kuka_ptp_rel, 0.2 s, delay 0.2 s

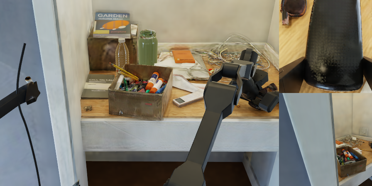R joints -23 153 132 -30 18 21, 578 -300 28, 42 -51 -75, -77 -64 0, 57. Camera -468 41 630, 87 8 -48, 9 -100 -1

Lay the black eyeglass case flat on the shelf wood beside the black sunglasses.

PTP_REL {A1 -0.03, A2 0.04, A3 -0.85, A4 0.88, A5 -0.02, A6 -0.02}
GRIP(17.2)
